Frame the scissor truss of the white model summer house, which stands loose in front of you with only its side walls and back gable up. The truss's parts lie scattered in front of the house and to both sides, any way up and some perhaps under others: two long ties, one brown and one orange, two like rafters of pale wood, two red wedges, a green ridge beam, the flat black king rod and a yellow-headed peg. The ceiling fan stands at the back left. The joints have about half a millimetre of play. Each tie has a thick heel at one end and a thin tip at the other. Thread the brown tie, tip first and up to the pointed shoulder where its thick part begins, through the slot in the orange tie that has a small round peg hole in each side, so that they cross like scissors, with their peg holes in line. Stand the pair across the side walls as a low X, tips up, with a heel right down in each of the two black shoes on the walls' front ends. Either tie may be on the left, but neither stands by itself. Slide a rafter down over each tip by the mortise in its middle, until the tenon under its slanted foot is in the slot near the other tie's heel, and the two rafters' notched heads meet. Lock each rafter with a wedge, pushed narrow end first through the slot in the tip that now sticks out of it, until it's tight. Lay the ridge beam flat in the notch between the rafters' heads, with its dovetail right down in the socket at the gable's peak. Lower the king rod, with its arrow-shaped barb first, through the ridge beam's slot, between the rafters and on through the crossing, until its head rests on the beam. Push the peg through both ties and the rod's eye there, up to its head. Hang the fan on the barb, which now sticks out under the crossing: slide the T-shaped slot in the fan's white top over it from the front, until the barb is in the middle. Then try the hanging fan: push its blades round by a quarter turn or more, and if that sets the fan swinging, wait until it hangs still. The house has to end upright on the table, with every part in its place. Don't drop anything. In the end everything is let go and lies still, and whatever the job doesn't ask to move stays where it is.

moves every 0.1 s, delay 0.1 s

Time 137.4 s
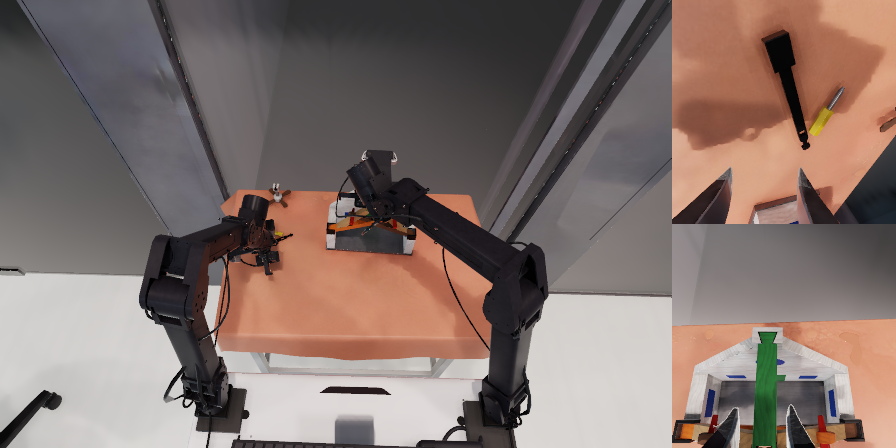C556 R524688398506574567600497494025 L459735393514593534480469593038

L485507498488493496500
L487506497489493496500
L487505499489492496500
L484505500488491496500
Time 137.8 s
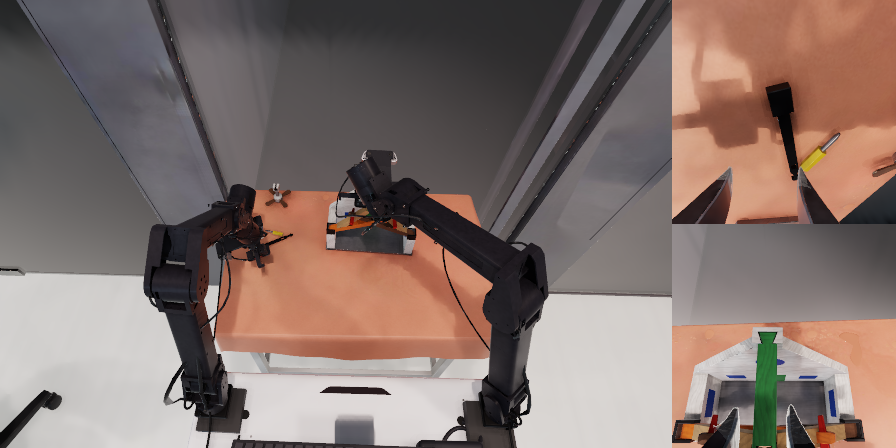C556 R524688398506574567600497494025 L452737395516596522468483593038

L491505496491495498500
L494504495492496498500
L494503497493496497500
L492503498493495497500
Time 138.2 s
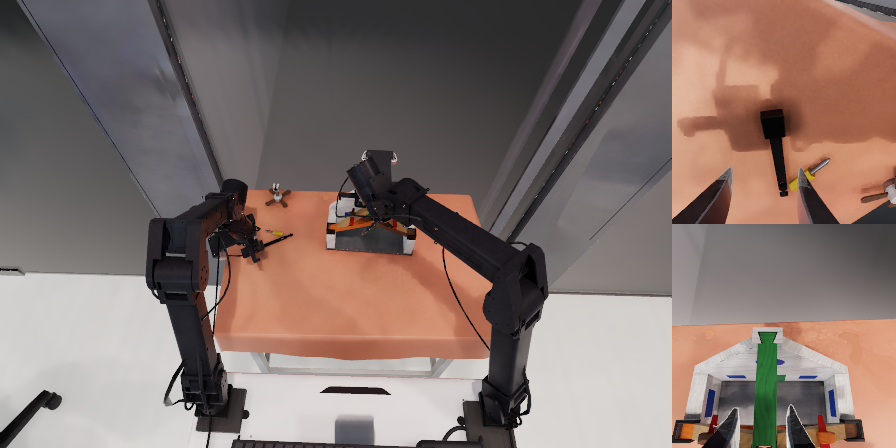C556 R524688398506574567600497494025 L447738396516597515461492592038

L493503497493496498500
L494503497493496498500
L494503497493496498500
L494503496493496498500
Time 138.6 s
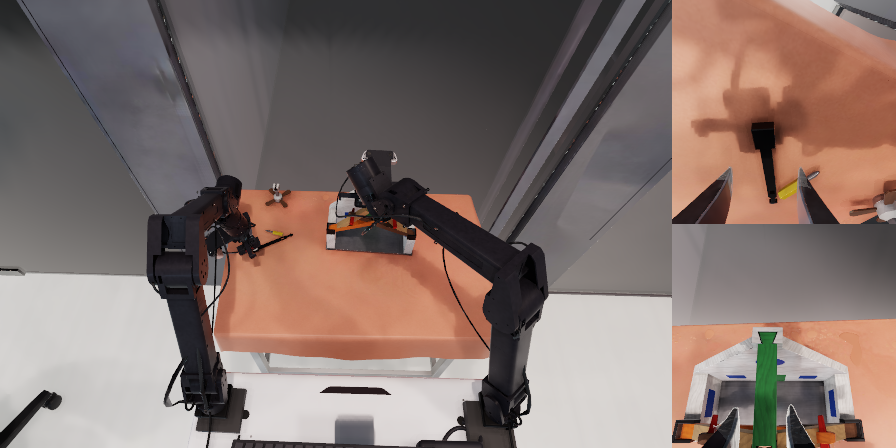C556 R524688398506574567600497494025 L444739398517598511457498590038

L497502495495497498500
L500502495496499498500
L501502495497499499500
L501501495
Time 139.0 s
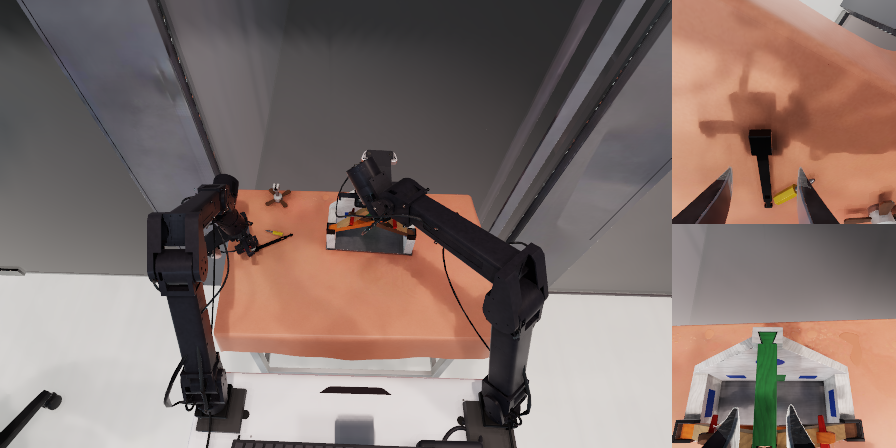C556 R524688398506574567600497494025 L443739398518598508455501589038

L501501495
L500501495
L500501496
L501501498
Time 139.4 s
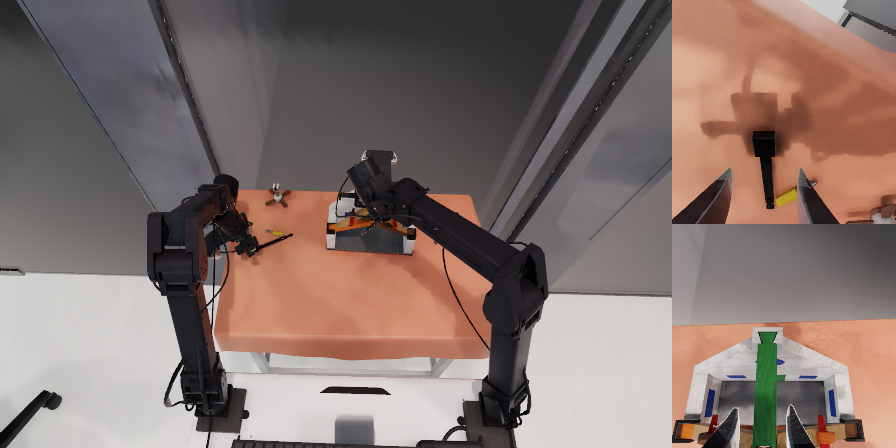C556 R524688398506574567600497494025 L443739397518598507454502589038

hold
hold
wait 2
L500506500
L500511500
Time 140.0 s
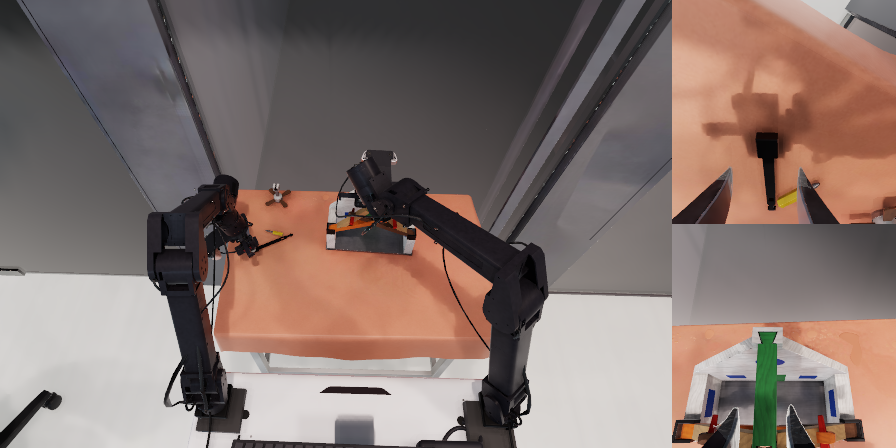C556 R524688398506574567600497494025 L443740396519598506454503589038

L501512500
L501510502
L500508502
L500508502
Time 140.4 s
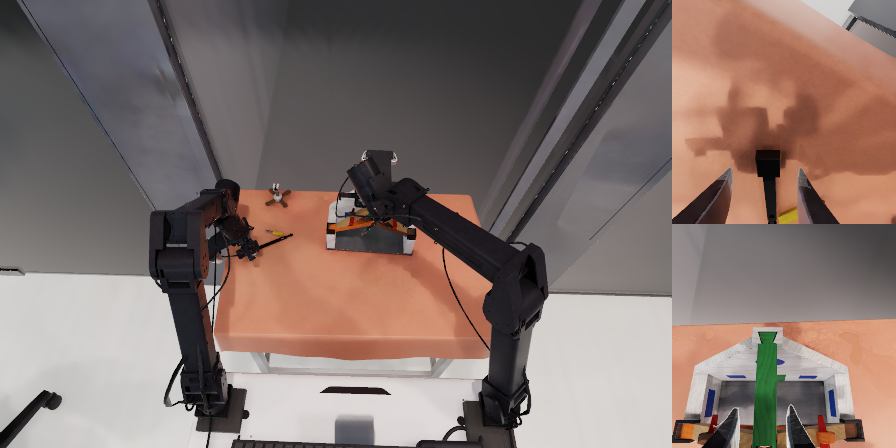C556 R524688398506574567600497494025 L443744396519598506454504589038

L500505501
L500505501
L500506501
L500507502
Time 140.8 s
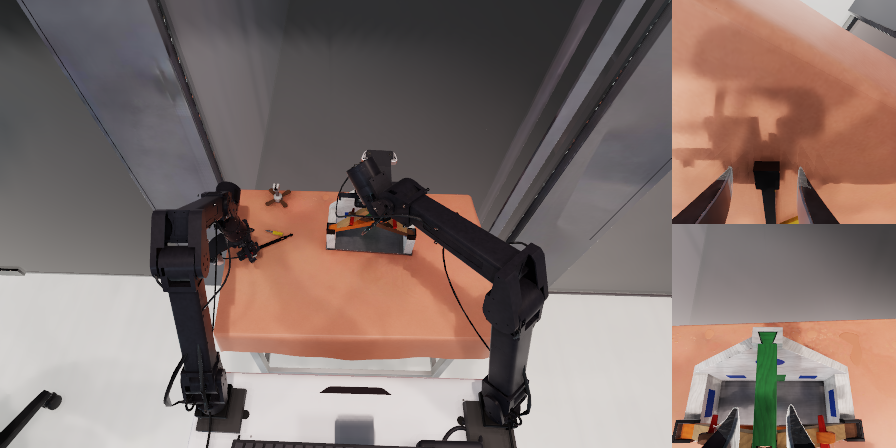C556 R524688398506574567600497494025 L443746396519598506454504589038

L500504501
L500502501
L500501501501500499462
L500501500501500499462
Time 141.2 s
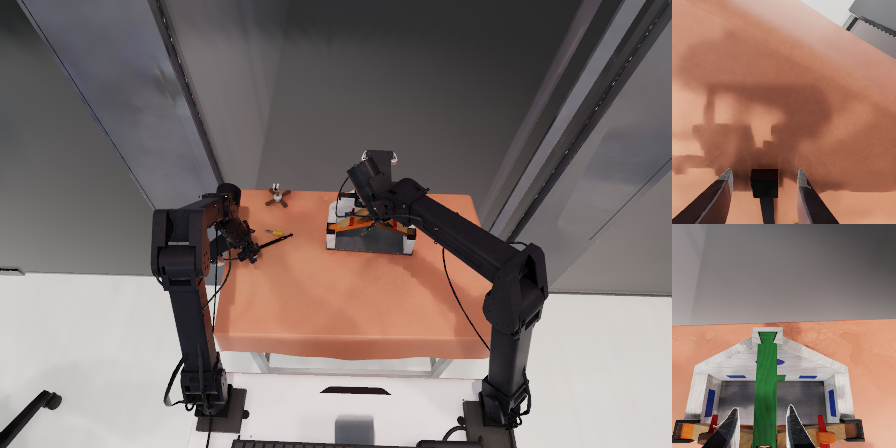C556 R524688398506574567600497494025 L443747396519598506454504589030

L500501500500500500477
L499501500500500501485
L499501500500500501485
L500501500500500500485
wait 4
R499501500496493499535 L502486500501501501490
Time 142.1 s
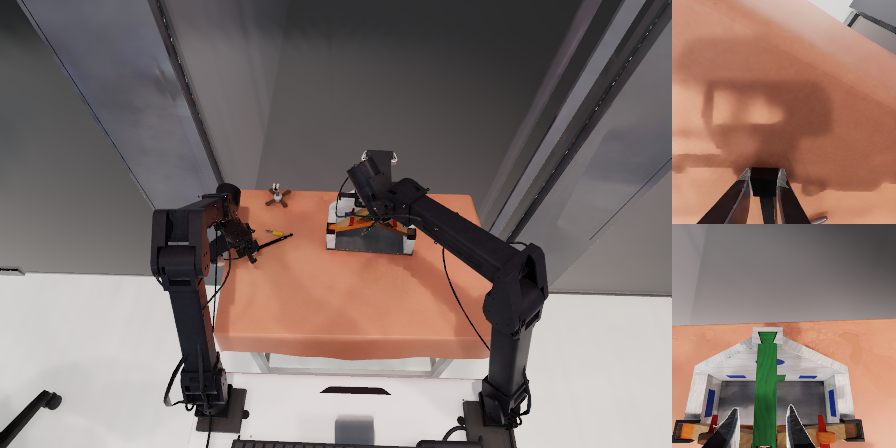C556 R524688398506574567600497494025 L444747396520598506454504589016

R497502499493485498535 L503471500501502502490
R496500499494488499521 L503473500
R495500499495487499500 L508471502504505504490
R494501499494484499500 L513468499505508507490
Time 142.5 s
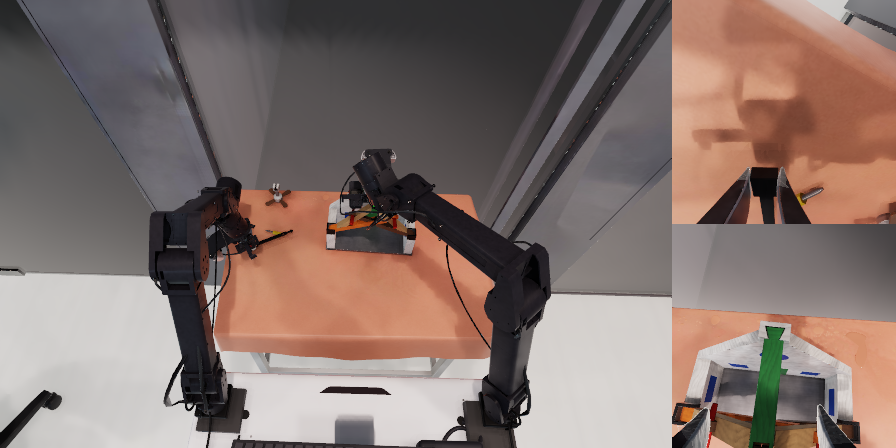C556 R524689397500578563600496506060 L444741396517598507455502589016

R494502498494486500500 L512471501505507506490
R496501499495486500500 L513470503506507507490
R494502498495483500500 L515469501506509510490
R494501499496485500500 L515470501506509509490
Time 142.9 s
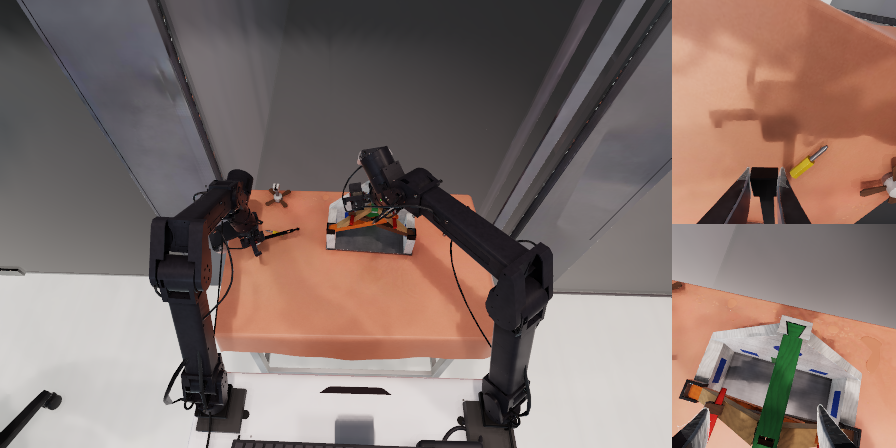C556 R524689397490582556597497523060 L450732396509599511464493593016

R499501499496485501500 L514469502507510509490
R502502497496483501500 L514467501507510511490
R503502497497485501500 L513470502507509509490
R509500495498484502500 L514469502507509509490
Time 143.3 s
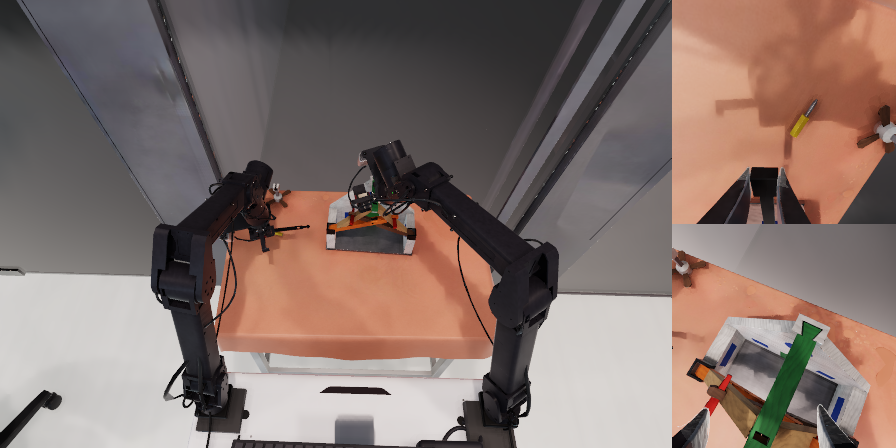C556 R526689397480585549592499540060 L457722396500598518479482596016

R516499494498482503500 L514467501507510511490
R513498496499485503500 L513469501507509509490
R515498496501484504500 L513469501507509509490
R518500493502481505500 L513466501508510511490
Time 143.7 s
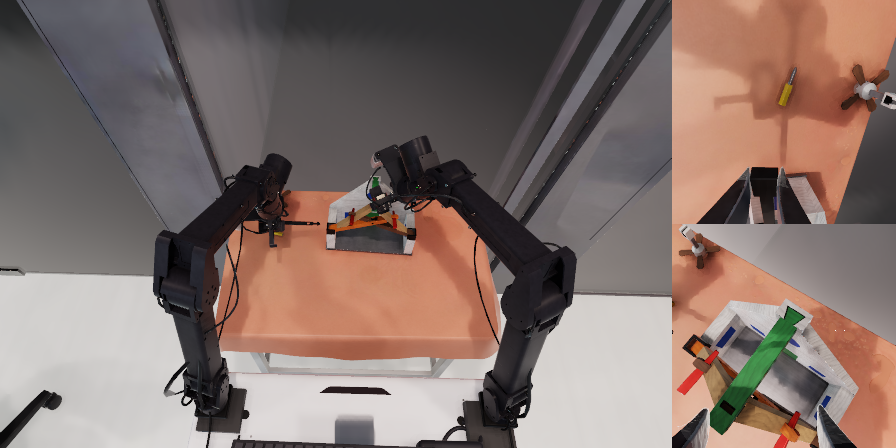C556 R533689396470585543584502554060 L463712397492596526493473596016

R515498496502485505500 L513469501507509509490
R514496497505485505500 L513468502507509509490
R516496494506482507500 L513466501508510512490
R515496496505485506500 L512471501507509510490
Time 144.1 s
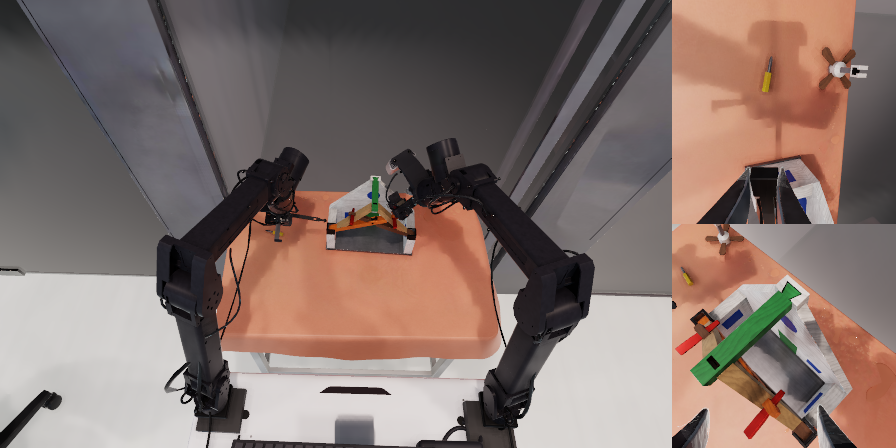C556 R542689394458582539573505568060 L469702397485592535508466594016

R514496497507486507500 L512470501507509510490
R515496494509484508500 L513465502508510511490
R513496496508487507500 L512471502507509510490
R513494497510487507500 L512472501506509510490
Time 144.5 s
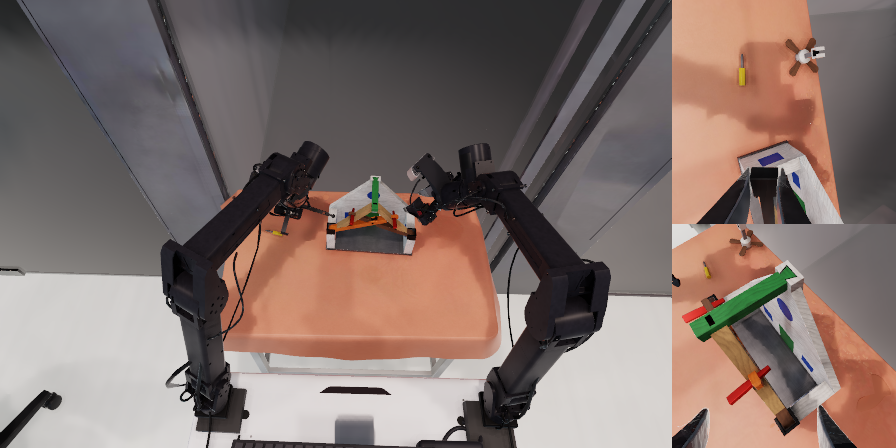C556 R551689392447576538562504578060 L476692397480587546525459588016

R515495495511485508500 L513468501507510512490
R513495496510487507500 L511471501507508510490
R503496498506492505500 L513473501508509511490
R495496498503495503500 L515472502508511514490
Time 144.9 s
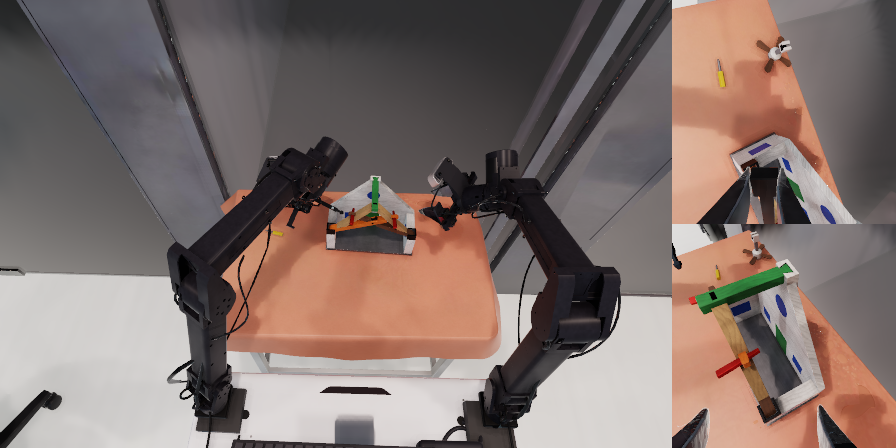C556 R559689391439569539552499585060 L482683397477581554540457581016

R495496498501497503500 L521473502510513515490
R496497499501497503500 L520477502511513515490
R496497499501497503500 L520480503511513515490
R495497499501497503500 L521480505512513515490
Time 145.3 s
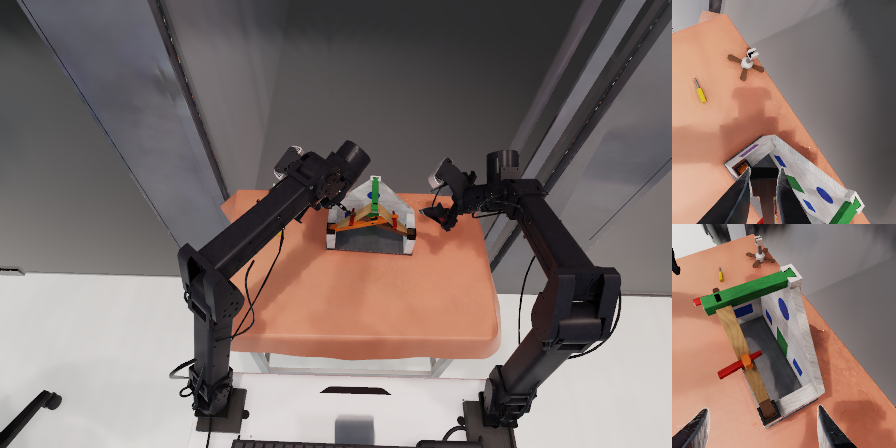C556 R558689391437568539551498586060 L491676397475570567560458568016

R497499499 L522482505512514515490
L522481504511514515490
L522479504512513514490
L522477504513513514490
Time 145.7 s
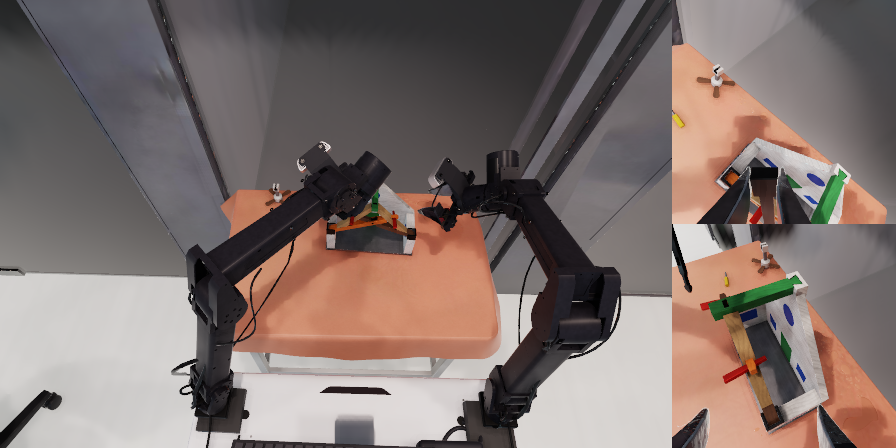C556 R557688391435566538549498587060 L501673397478558579579464549016

L522477503512513513490
L521474503512513513490
L521474502513513513490
L522475502513513513490
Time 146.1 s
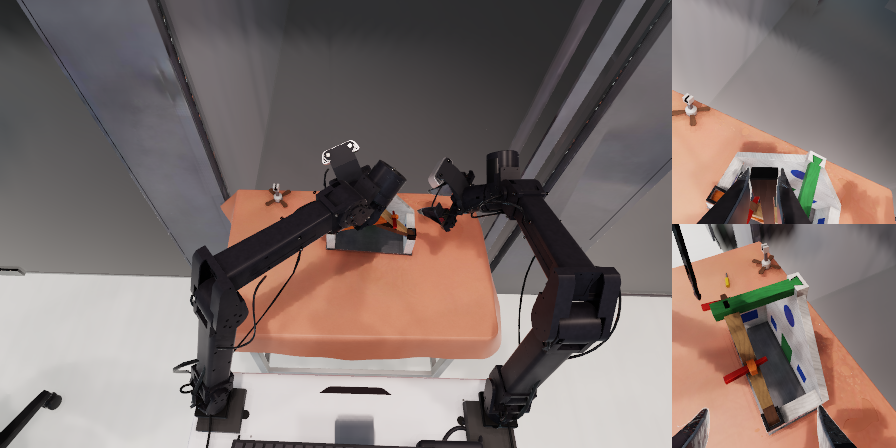C556 R557688391435566538549498587060 L510669398485545588592474529016

L523474502513513512490
L520474502512512511490
L512477501509507507490
L510480501508506506490
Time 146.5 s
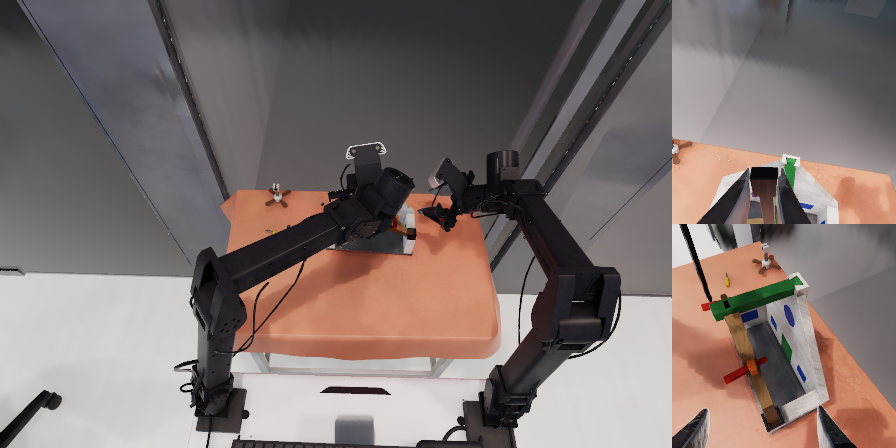C556 R557688391435566538549498587060 L520666398495532594599488509016

L510482500508506505490
L511484500508507505490
L508484500506505502490
L505487500504503500490
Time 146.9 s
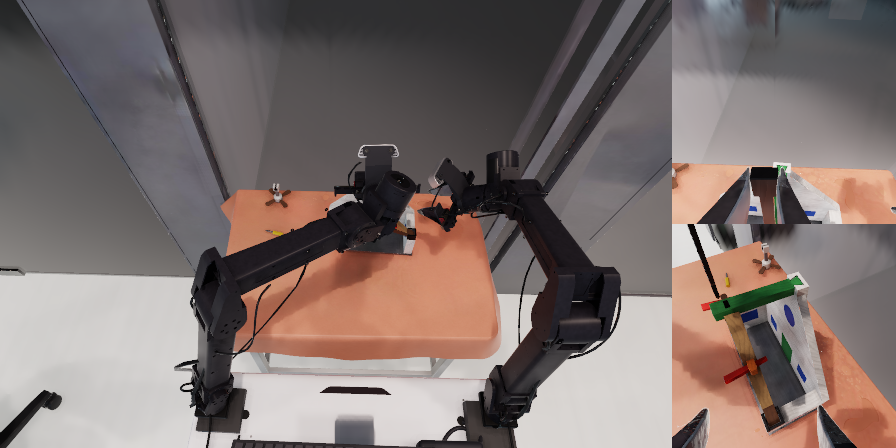C556 R557688391435566538549498587060 L524664398500526597600497500016

L503491499504502499490
L504495499504502499490
L504494499504503499490
L504492500504503499490
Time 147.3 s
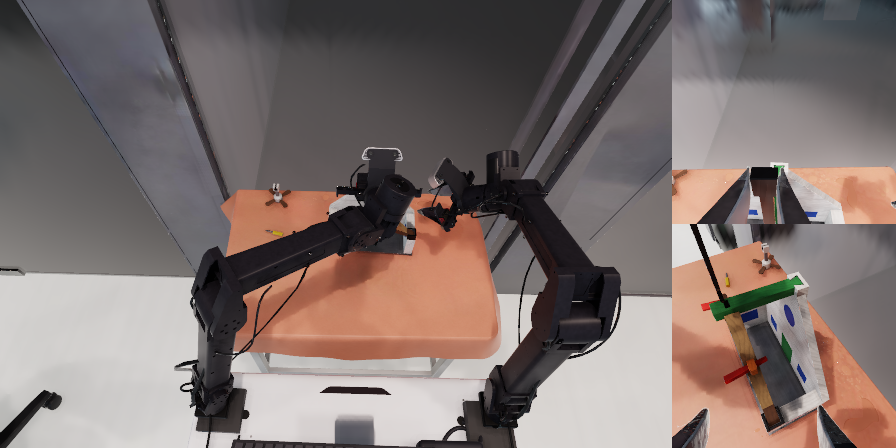C556 R557688391435566538549498587060 L525666398502524597600500498016

L503492500503502498490
L501489500503501497490
L501488499502500497490
L500488499502500497490
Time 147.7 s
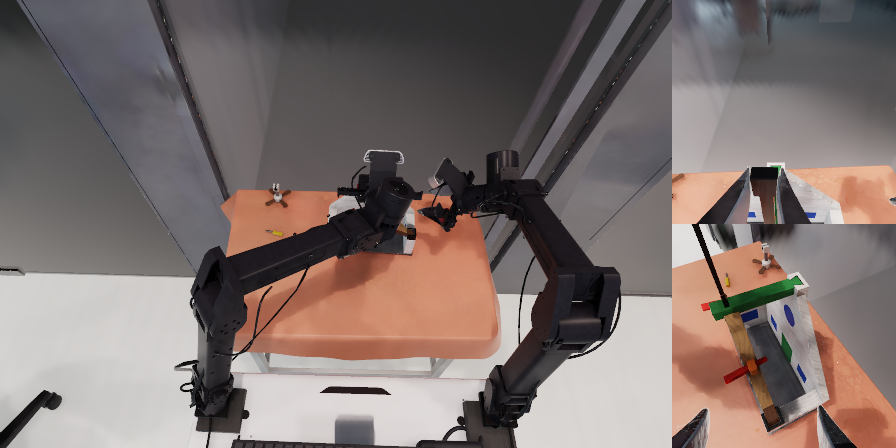C556 R557688391435566538549498587060 L526667398504523597600501496016

L500488499502500498490
L500488500502500498490
L500489500502500497490
L499492499
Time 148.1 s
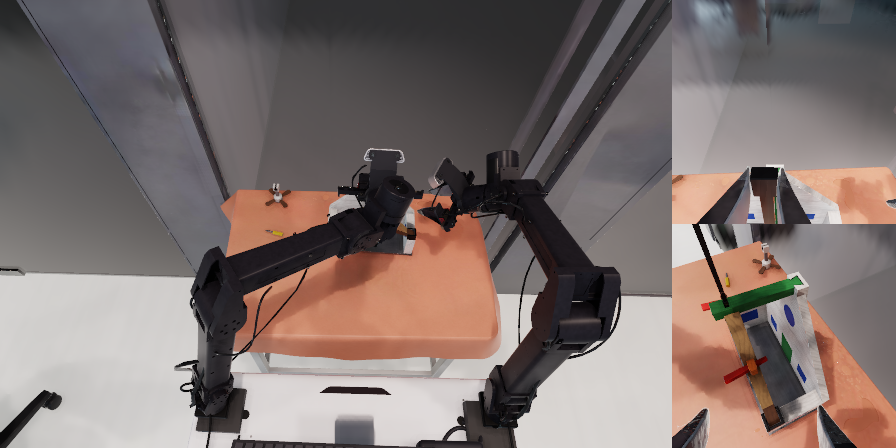C556 R557688391435566538549498587060 L526666398504523597600500496016

L500495500
hold
hold
hold
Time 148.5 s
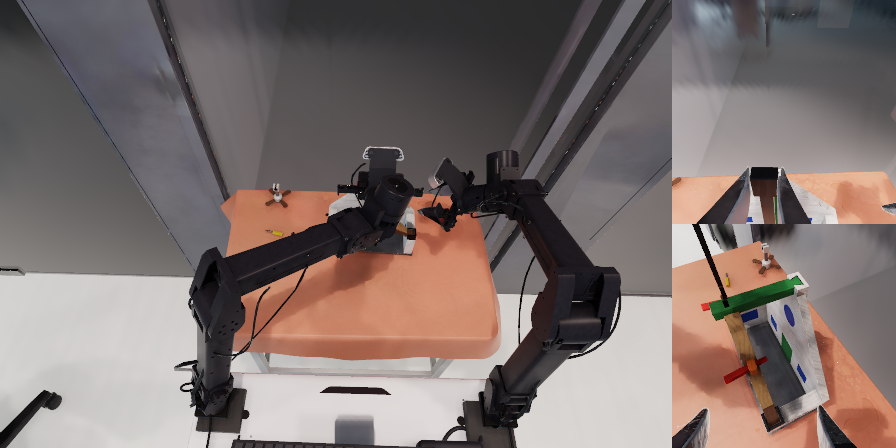C556 R557688391435566538549498587060 L526664398505521598600498496016

hold
L500503500
L499506499500500501490
L499508499
L499507499
L499505499
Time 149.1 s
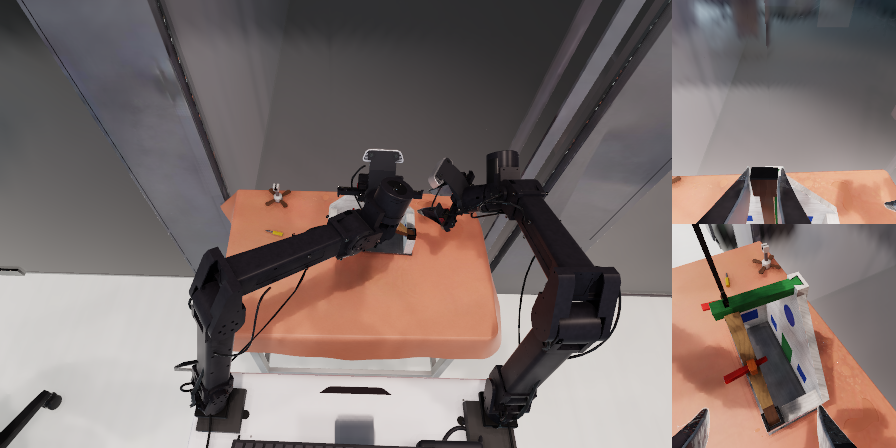C556 R557688391435566538549498587060 L526666398505521598600499496016

L499505500
L499505500
L499506500
L499508500
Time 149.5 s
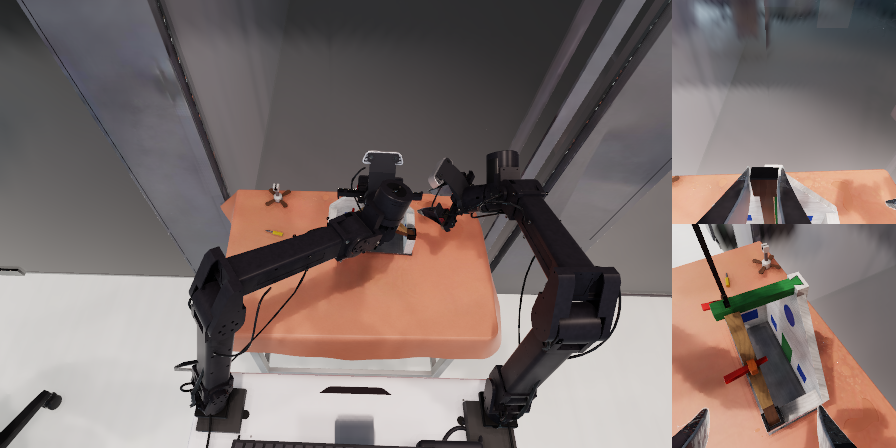C556 R557688391435566538549498587060 L526667398505521598600498496016

L499511500499500502490
L500512500
L500514500
L500512500
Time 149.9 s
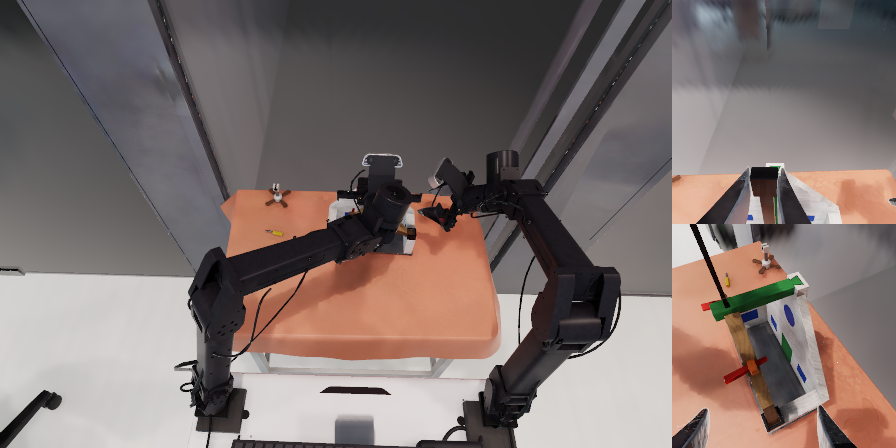C556 R557688391435566538549498587060 L525668398504521598600499496016

L501511501
L501511501
L501512501
L500512501
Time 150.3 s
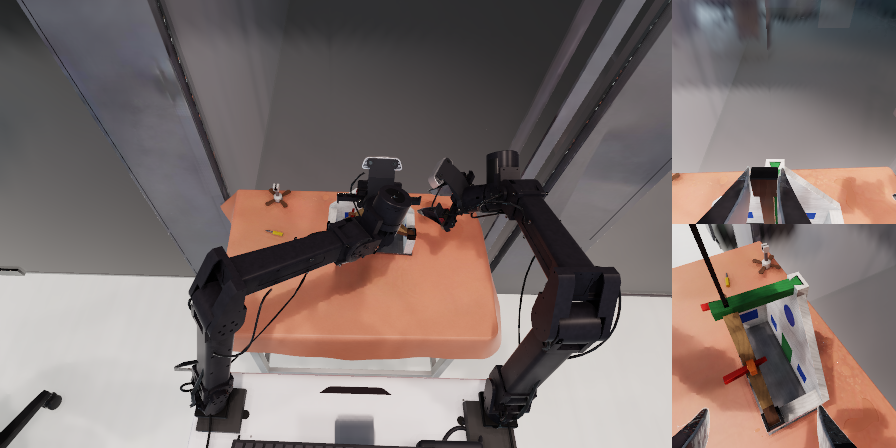C556 R557688391435566538549498587060 L525670398504521598600499496016

L500511501
L501511500
L501511500
L501511501
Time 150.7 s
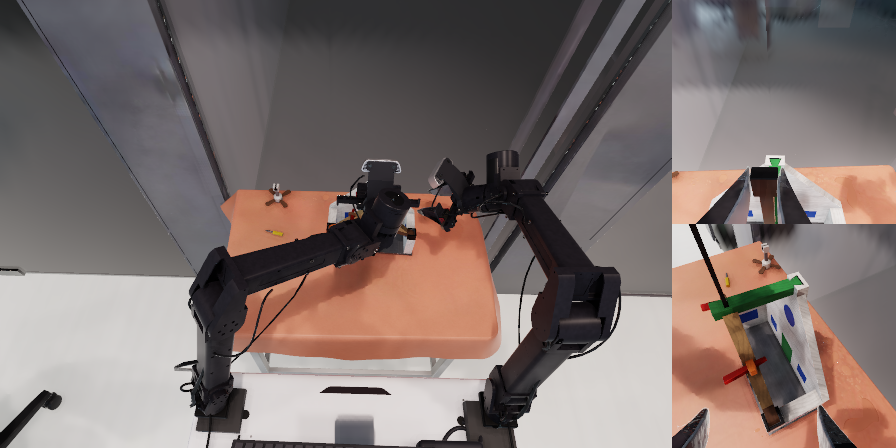C556 R557688391435566538549498587060 L525672398504521598600499496016

L501511501
L500512501
L500512500
L501513500
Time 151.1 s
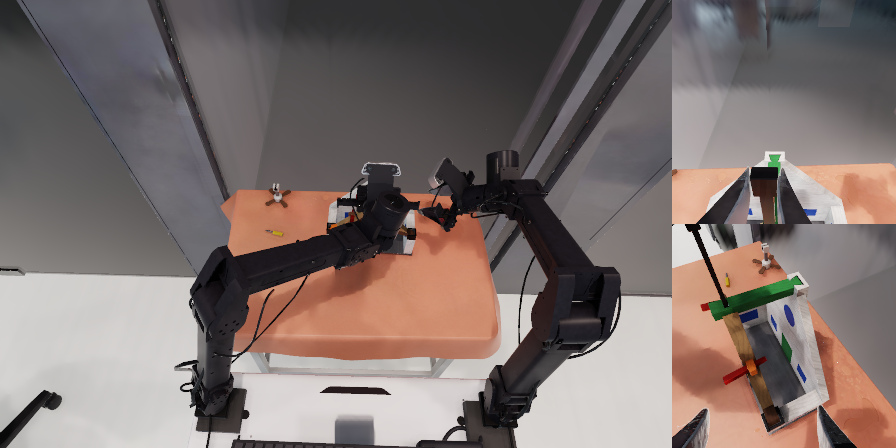C556 R557688391435566538549498587060 L525674398504521598600499496016

L501513501
L501512501
L500511500
L500512500
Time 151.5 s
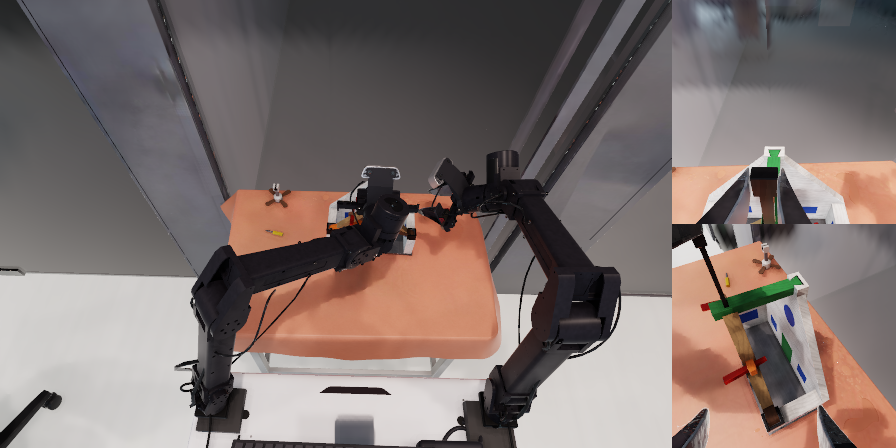C556 R557688391435566538549498587060 L526677398504521598600499496016

L500513501
L500513501
L501514501
L500511500
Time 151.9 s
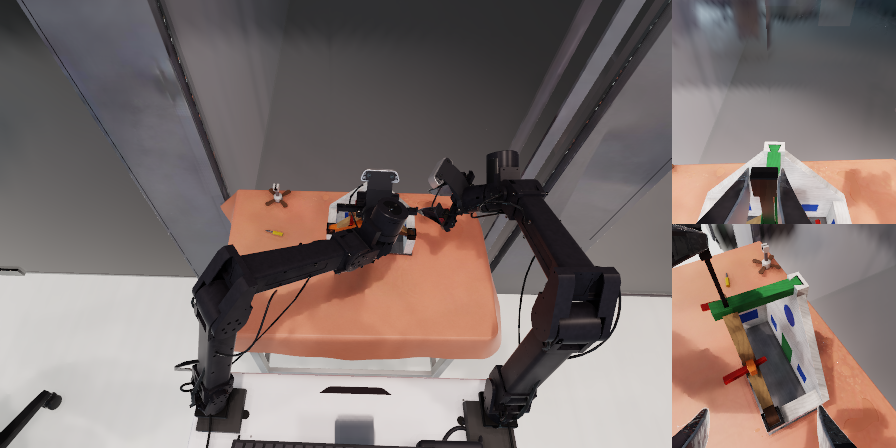C556 R557688391435566538549498587060 L525679398504521598600499496016

L500511500
L500510500
L500511501
L500512501
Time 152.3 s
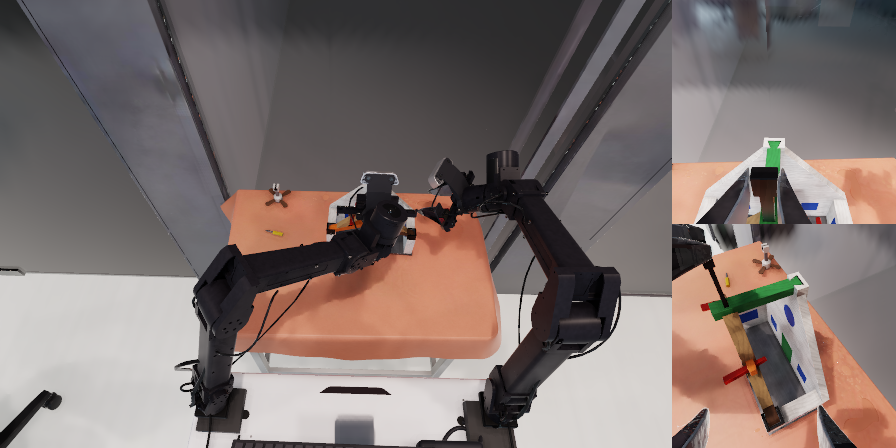C556 R557688391435566538549498587060 L525681398504521598600499496016

L500513500
L500513500
L501511500
L501511501
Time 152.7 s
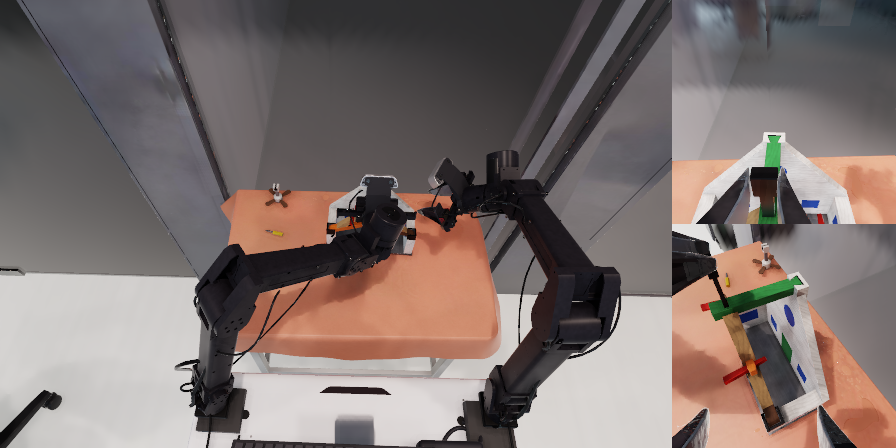C556 R557688391435566538549498587060 L525683398504521598600499496016

L500512500
L500511500
L500511500
L500511500
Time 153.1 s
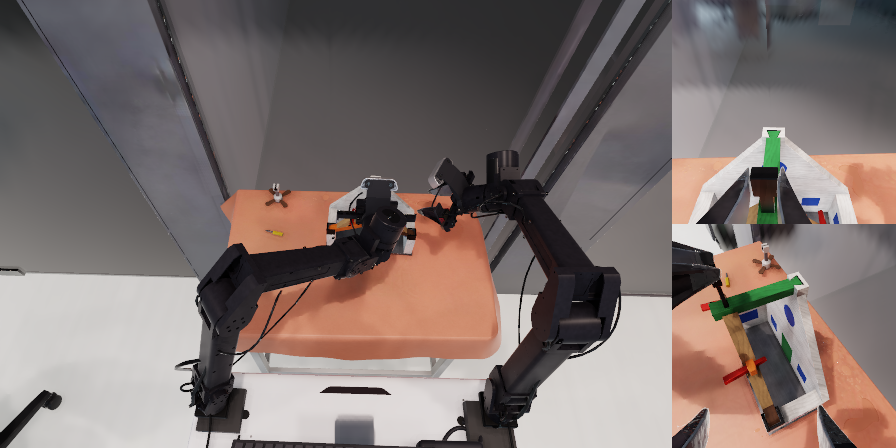C556 R557688391435566538549498587060 L526685398504521598600499496016

L500513501
L500514501
L500512500
L500511500
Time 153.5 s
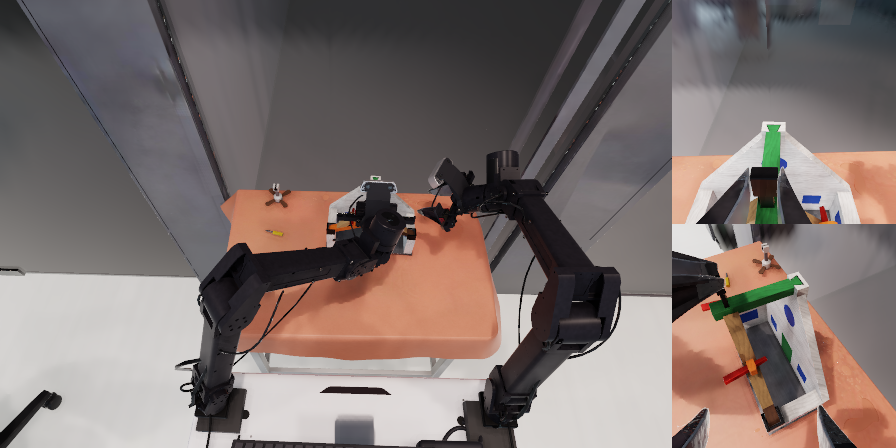C556 R557688391435566538549498587060 L526688398504521598600499496016

L500511500
L500511500
L500511500
L500511500
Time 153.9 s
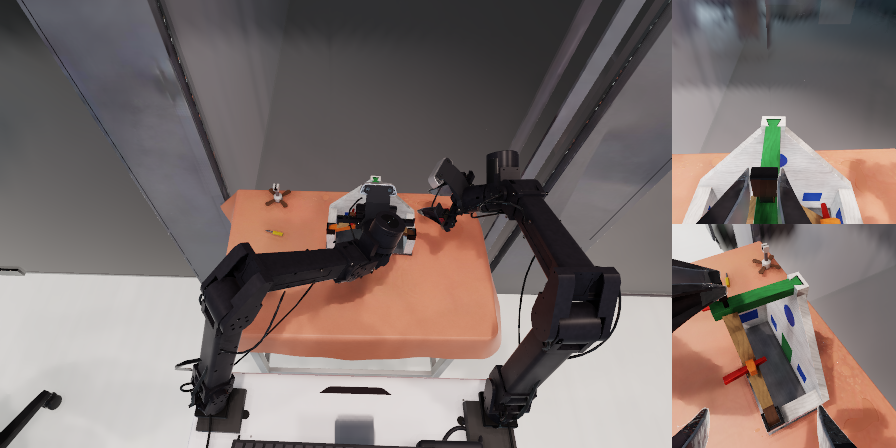C556 R557688391435566538549498587060 L526690398504521598600499496016

L500511500
L500509500
L500507500
L500507500
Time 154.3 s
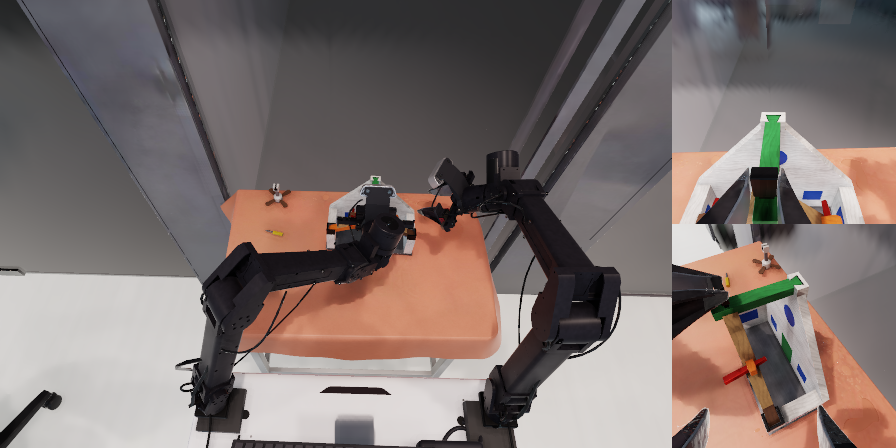C556 R557688391435566538549498587060 L526691398504521598600499496016

L500507501
L500505500
L499502500
hold
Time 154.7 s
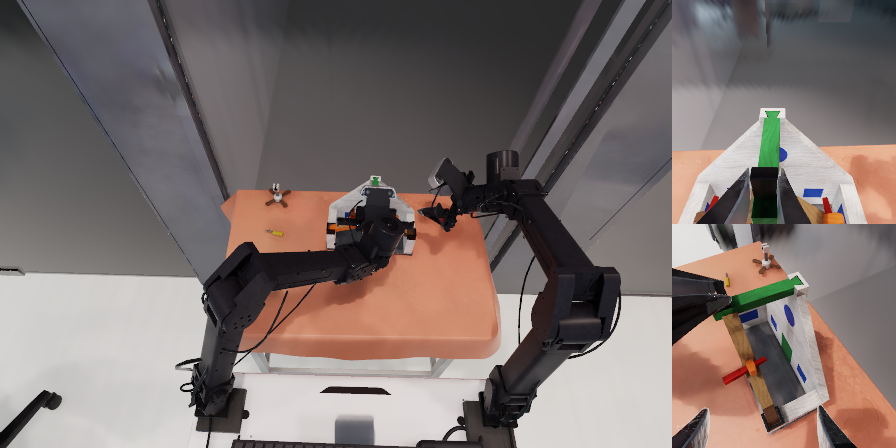C556 R557688391435566538549498587060 L526693398504521598600499496016

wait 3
L500501500500500500514
L499500500500500500509
L499500500500500500506
hold
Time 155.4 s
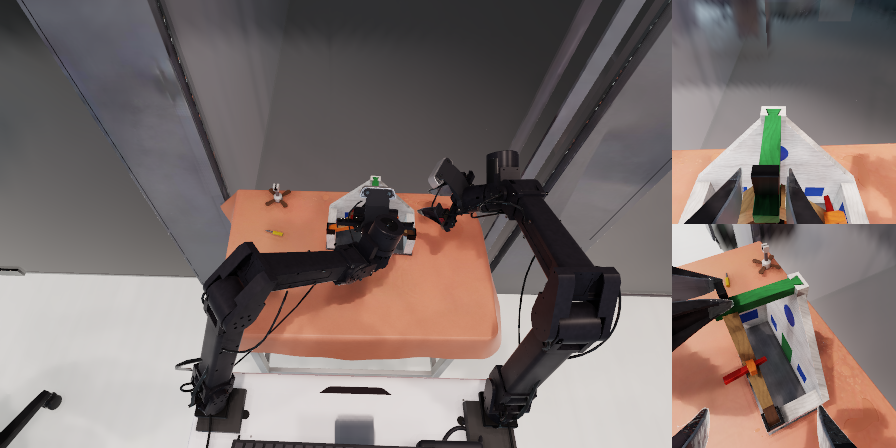C556 R557688391435566538549498587060 L525693398504522598600500496025

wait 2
L498497488500499500500
L496494476499498499500
L488497476498493498500
L480502484496489497500
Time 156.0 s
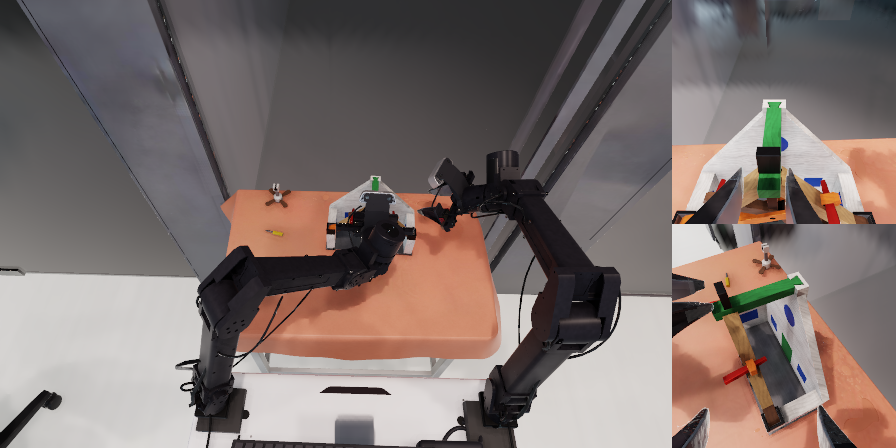C556 R557688391435566538549498587060 L525692392504522597600499496025

L471510493493484496508
L466512497492482495508
L464512499492480494505
L464511499493480494500
